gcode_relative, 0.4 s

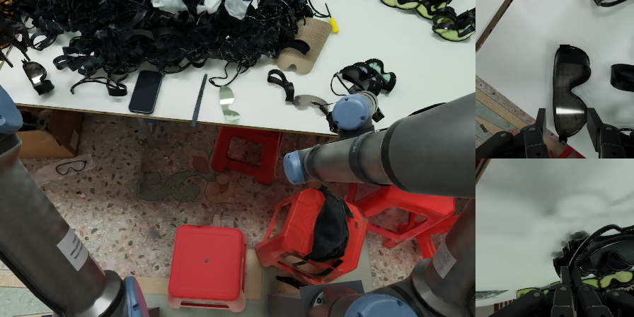R 577 -523 75, 50 -61 -61, 83 54 14, 4. L 751 508 114, 0 3 -100, 50 -86 -2, 42. Camera 98 -20 776, 41 -10 -91, -10 -99 6

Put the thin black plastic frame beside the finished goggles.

T1 G91 G1 X0.2 Y0.0 Z-19.4 A0.0 B0.0 C0.0 S0.0
T2 G91 G1 X0.0 Y0.0 Z0.0 A0.0 B0.0 C0.0 S41.6
